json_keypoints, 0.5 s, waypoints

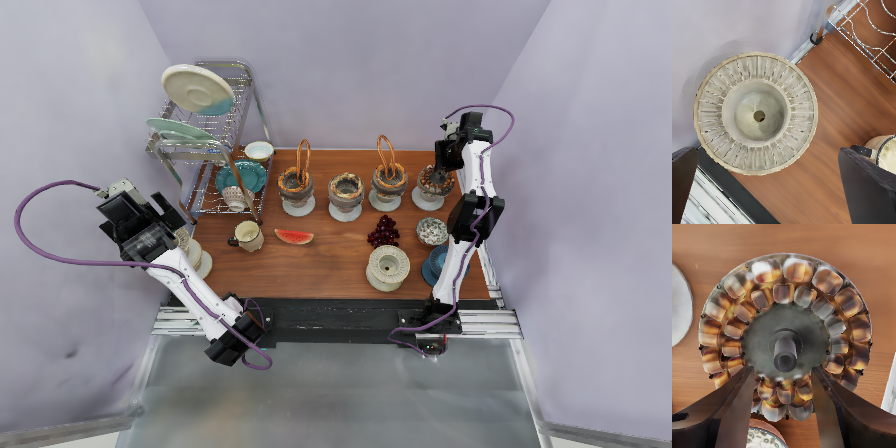R 512 -383 184, 51 7 -86, 11 -99 -1, 36. L 169 477 321, 58 58 -58, 71 -71 0, 86. Camera -182 5 961, 50 0 -86, 1 -100 1
{"right": {"points": [450.7, -390.8, 286.9, 508.5, -355.0, 184.2, 515.0, -410.9, 183.7]}, "left": {"points": [100.0, 408.2, 390.1, 206.4, 440.0, 320.4, 131.9, 514.9, 320.8]}}

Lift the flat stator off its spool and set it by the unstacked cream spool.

{"right": {"points": [449.4, -392.3, 255.1, 507.4, -357.1, 152.3, 513.6, -412.7, 151.9]}}
